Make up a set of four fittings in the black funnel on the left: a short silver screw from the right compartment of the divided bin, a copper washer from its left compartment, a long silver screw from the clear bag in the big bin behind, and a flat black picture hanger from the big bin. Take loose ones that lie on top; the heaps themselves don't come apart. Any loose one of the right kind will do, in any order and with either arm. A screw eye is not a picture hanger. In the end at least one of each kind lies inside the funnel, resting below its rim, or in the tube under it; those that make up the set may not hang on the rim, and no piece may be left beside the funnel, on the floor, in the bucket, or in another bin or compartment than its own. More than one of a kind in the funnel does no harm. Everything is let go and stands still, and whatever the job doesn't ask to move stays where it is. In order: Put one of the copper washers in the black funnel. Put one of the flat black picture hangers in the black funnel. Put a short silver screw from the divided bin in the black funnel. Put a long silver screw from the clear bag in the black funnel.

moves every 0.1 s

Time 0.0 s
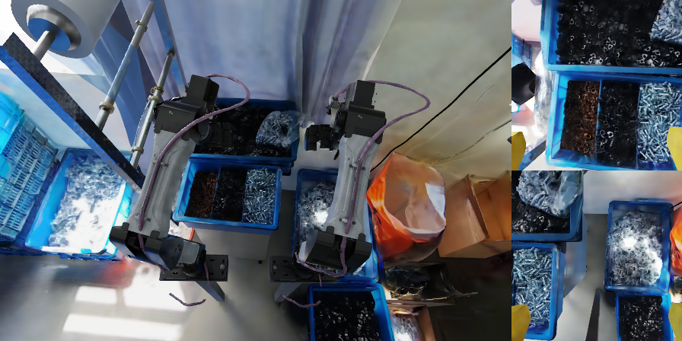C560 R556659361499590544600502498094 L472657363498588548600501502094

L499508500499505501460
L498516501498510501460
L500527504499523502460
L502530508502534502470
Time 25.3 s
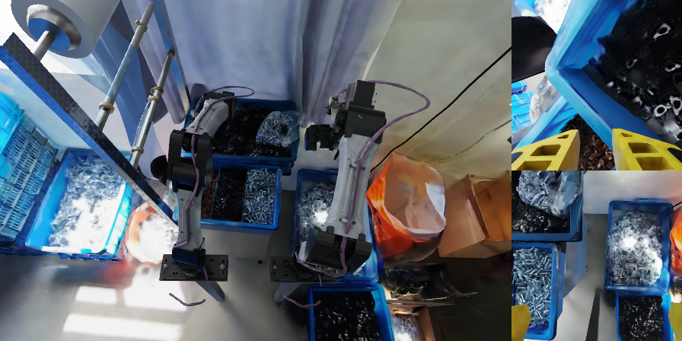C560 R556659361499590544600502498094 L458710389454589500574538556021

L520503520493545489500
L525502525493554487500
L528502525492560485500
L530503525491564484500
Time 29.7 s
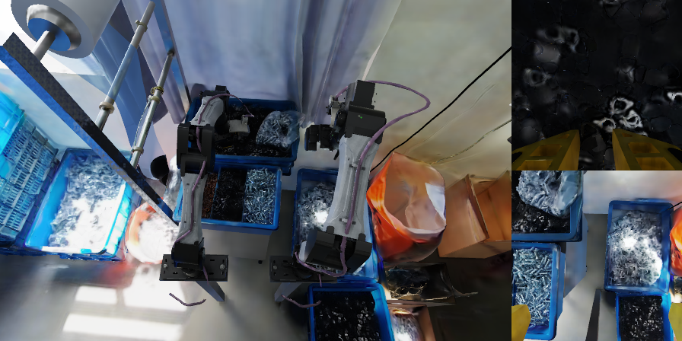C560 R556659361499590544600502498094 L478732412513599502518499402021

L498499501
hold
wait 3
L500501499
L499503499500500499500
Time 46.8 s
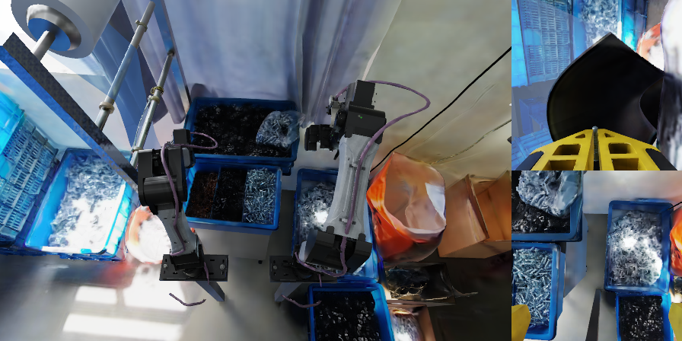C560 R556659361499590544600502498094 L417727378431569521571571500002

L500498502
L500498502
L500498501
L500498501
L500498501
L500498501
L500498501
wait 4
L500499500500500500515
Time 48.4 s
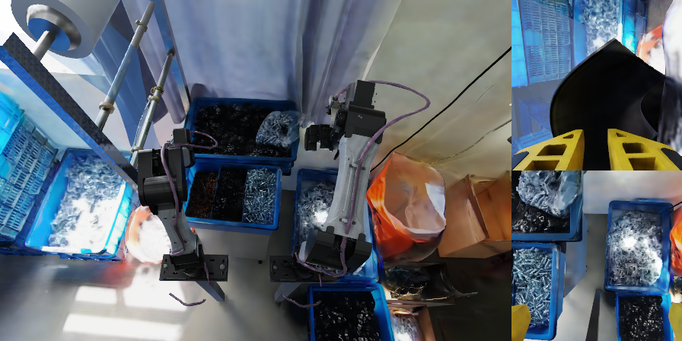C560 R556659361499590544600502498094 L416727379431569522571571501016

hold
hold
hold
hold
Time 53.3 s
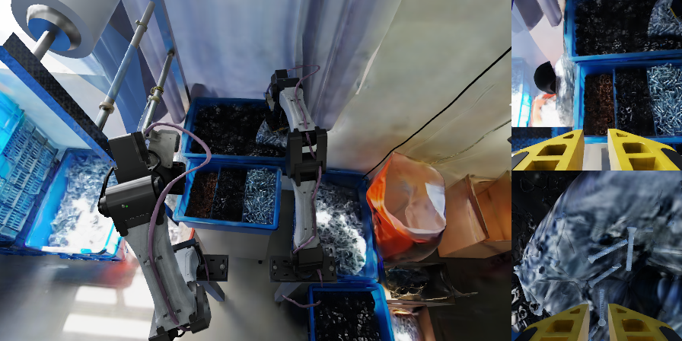C560 R525711413495599516595500533013 L456646333505574567600501492016

R500511501500504500500
R501511500499503500500
R501508500
R501506501
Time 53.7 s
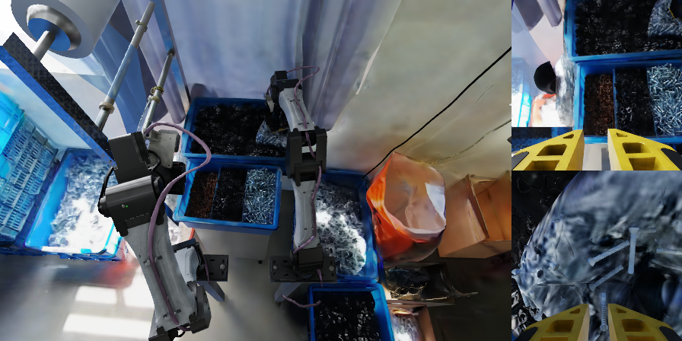C560 R525712413495599515595500531013 L456646333505574567600501492016

R501506501
R501506501
R501506501
R500504500
R500503500
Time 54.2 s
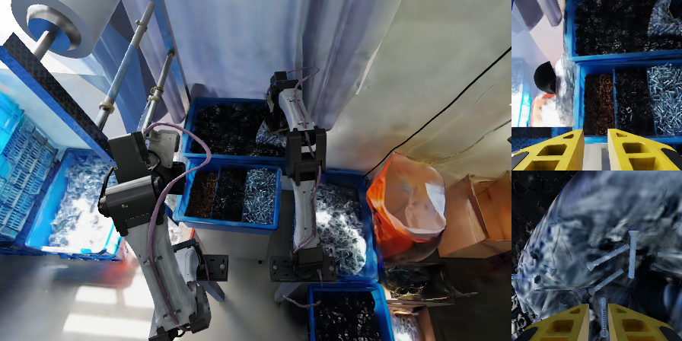C560 R525713413495599515595501530013 L456646333505574567600501492016

R501502499
hold
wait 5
R500502499
R501503499
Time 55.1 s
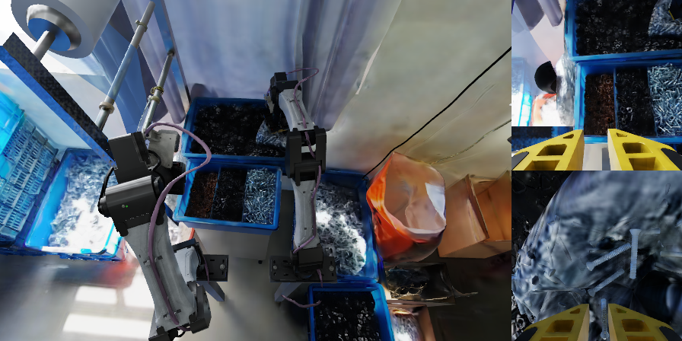C560 R525714413495599515595501530013 L456646333504574567600501492016

R501503499
R501501501
R500500500
R500500500
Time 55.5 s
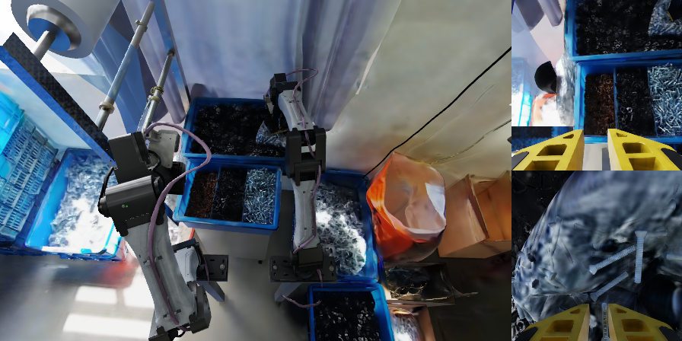C560 R524715413494599515595501530012 L456646333504574567600501492016

hold
hold
R501500500500500500488
R501500500500500500488
hold
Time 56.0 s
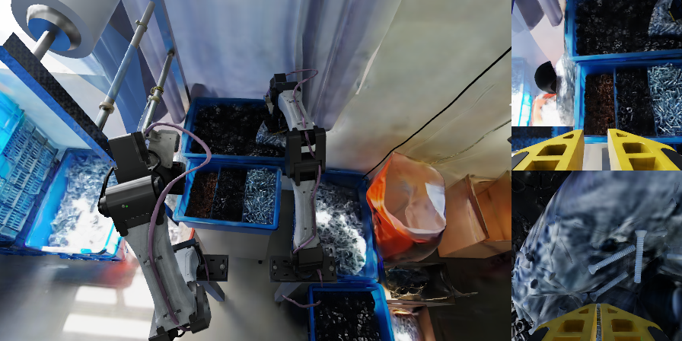C560 R524715413494599515595501530002 L456646333504574567600501492016

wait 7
R499492500
R499484499
R491473496500502503499
R484464493499503505499
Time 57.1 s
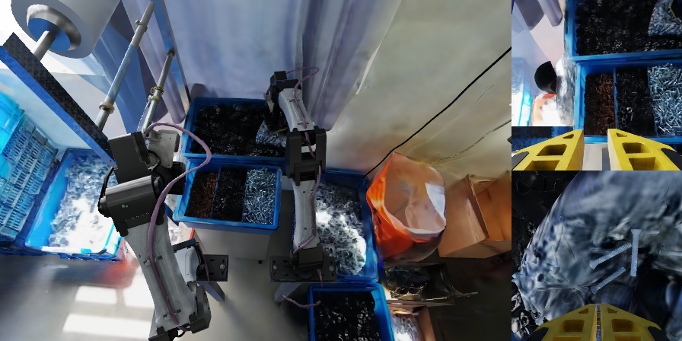C560 R524712413494599515595501530003 L456646333504574567600501492016

R464469488500506511499
R444477484501508517499
R427486474500509522499
R418482473502510525499
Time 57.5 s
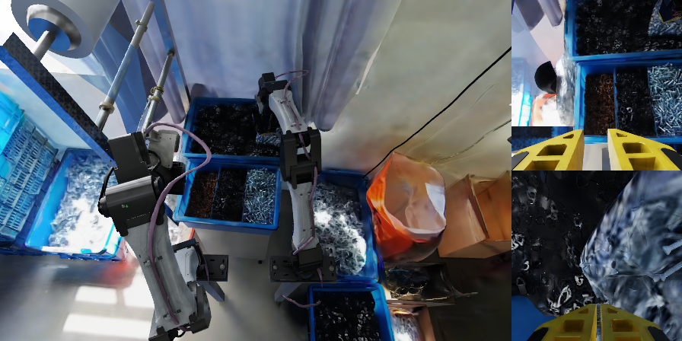C560 R510711406484598511597513523003 L456646333504574567600501492016

R416476476505511527499
R415473480506512527499
R415475480505512528499
R415476481505512528499
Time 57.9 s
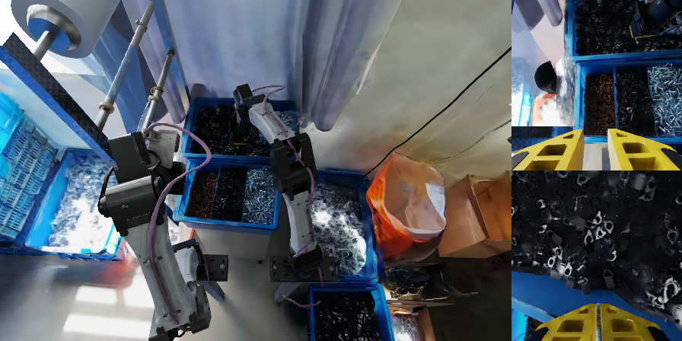C560 R485711396466593513594532514003 L456646333504574567600501492016

R415476480504511528499
R415474480504511528499
R415471481505511529499
R415470480505511530499
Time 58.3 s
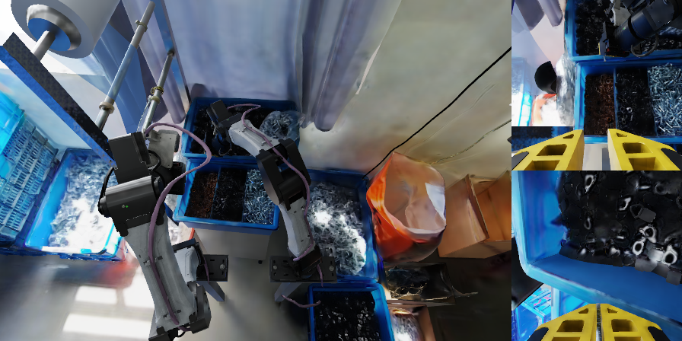C560 R461713385450585516587550505003 L456646333504574567600501492016

R416471479505511529499
R416471479504510529499
R422484487504507524499
R428498496504506519499
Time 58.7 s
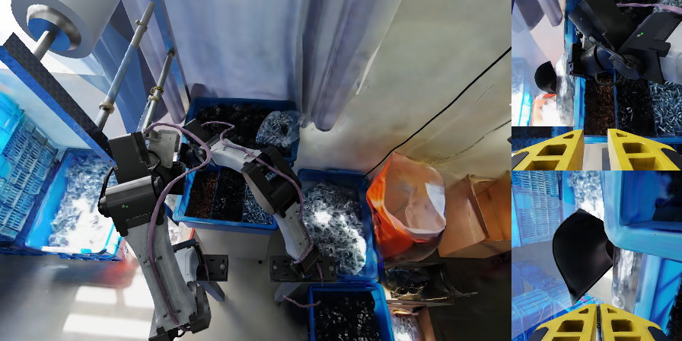C560 R436712374434573519575567501003 L456646333504574567600501492016

R442518508503504511499
R452531514502503505499
R461522518503502504499
R465511518505502505499
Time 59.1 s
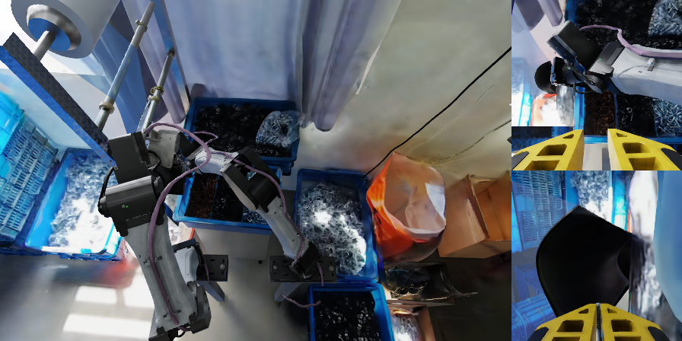C560 R424725377434572521573568498003 L456646333504574567600501492016

R471504512504501505499
R475509503501498504499
R484510497499498502499
R490504498
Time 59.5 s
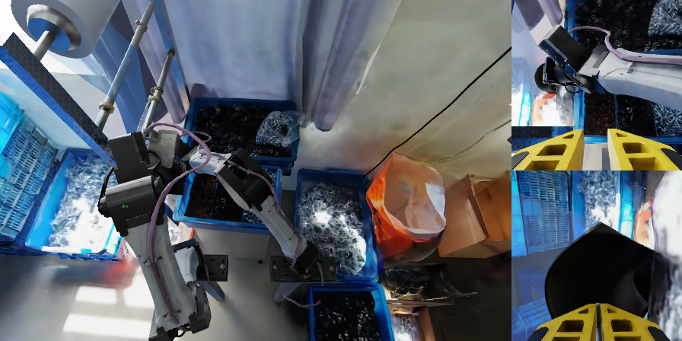C560 R418727379432570522572570501003 L456646333504574567600501492016

R494499500
R495499500
R495499501
R495499501
R496499501
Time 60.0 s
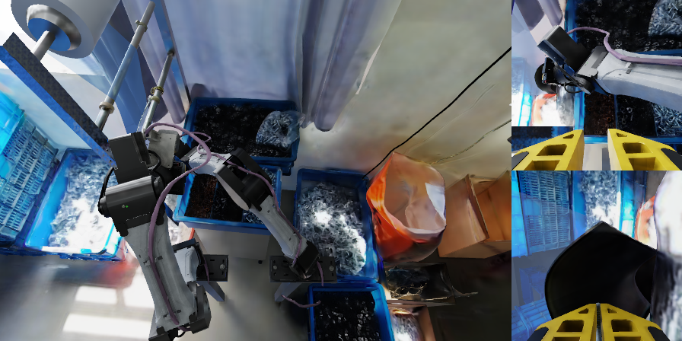C560 R418727379432570522571570500003 L456646333504574567600501492016

R497498501
R498498501
R498498501
R499498501
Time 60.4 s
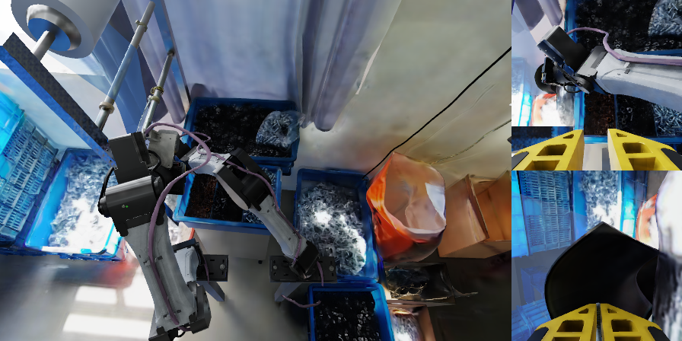C560 R417728379431569522571570499003 L456646333504574567600501492016

R499497500
R499497500
R499497500
R500497501
R500498501
R500498501
R499498500
R499498500
R499497500
R500498501
R500498501
R500498500
R499498500
R500498500
R500498501501500500516
R500498500501500500516
R500498500501500500512
R500498501
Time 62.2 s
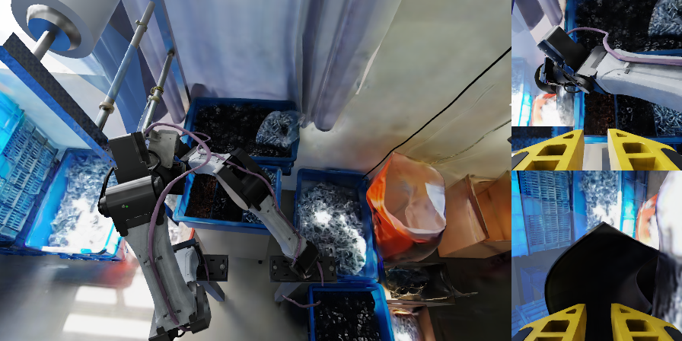C560 R417728379431569522571570500017 L456646333504574567600501492016

R500498500
R500498501
R500498501
hold
hold
R499498500
hold
hold
R499498500
R499498500
R499498500
R499498500
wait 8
R505494498
R509489497
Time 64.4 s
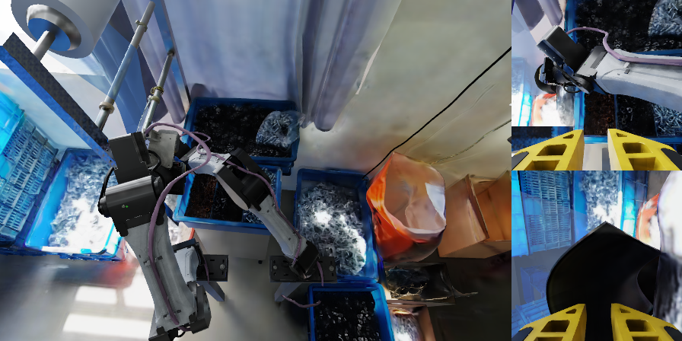C560 R417727379431569522571571500017 L456646333504574567600501492016

R518481493
R526476491499499500500
R535472487499499499500
R541470486498498498500
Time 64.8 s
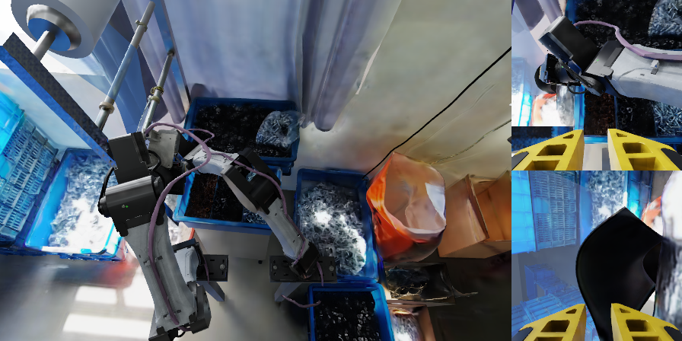C560 R422717375430567523569572502017 L456646333504574567600501492016

R549469485497499496524
R552468484496499496524
R550472483496499496513
R545476483495499496500
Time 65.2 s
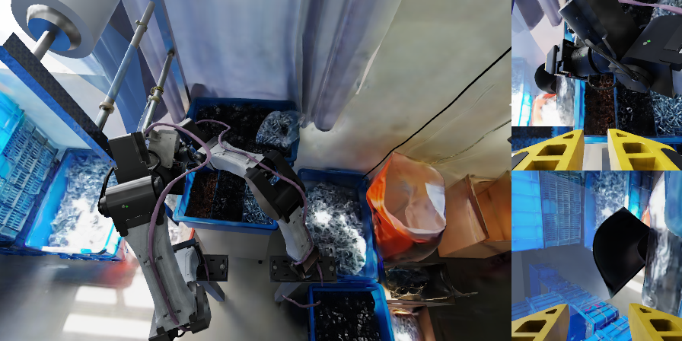C560 R435701373429566524568573504040 L456646333504574567600501492016

R538485485495499495500
R533492487494499495500
R527500489495499495500
R522505491495500496500
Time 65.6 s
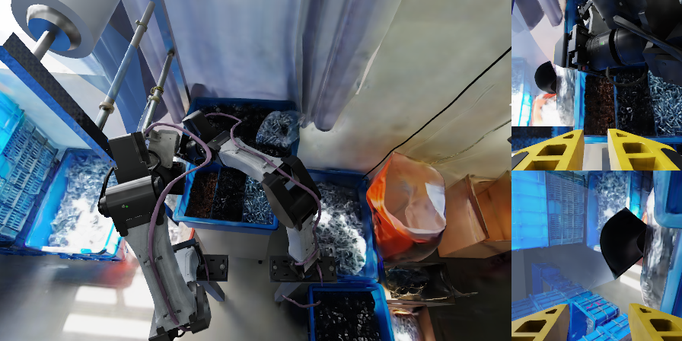C560 R442691371428565525568573504040 L456646333504574567600501492016

R517510492495500496500
R513513494495500496500
R511515495495500496500
R510515496495500497500
